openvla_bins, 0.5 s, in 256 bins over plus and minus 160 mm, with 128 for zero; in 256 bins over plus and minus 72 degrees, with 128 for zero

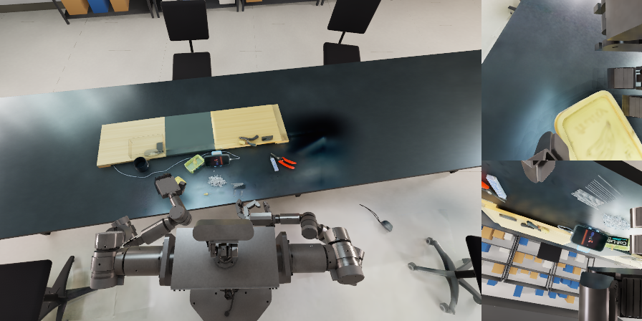R 72 222 1249, -6 -67 74, 97 14 21, 97, tips -59 -39 149, -89 -149 147, -65 -169 144, -6 -90 64. L -403 169 1365, -8 57 81, -84 -48 26, 66, tips -57 71 137, -74 155 130, -39 153 127, -11 105 32. Camera 1317, 2 -47 -88

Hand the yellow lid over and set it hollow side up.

128 128 128 128 128 128 207 128 128 128 128 128 128 128 128 128 128 128 128 141 117 109 127 137 145 124 128 128 128 128 128 128 128 128 128 128 128 128
